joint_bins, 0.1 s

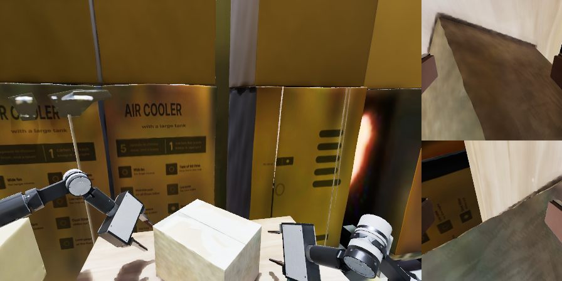R joints -44 68 51 -118 25 83 137, 675 -197 139, 78 33 -54, -58 5 -81, 74. L joints 4 63 -14 -74 90 -66 55, 712 225 138, 33 -48 -81, 91 -8 41, 74. Torso joints 492. Base. Camera 111 0 623, 97 1 -23, 1 -100 0

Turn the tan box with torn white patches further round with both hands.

128 127 129 130 131 126 126 255 128 127 128 125 129 128 124 255 128 128 128 128
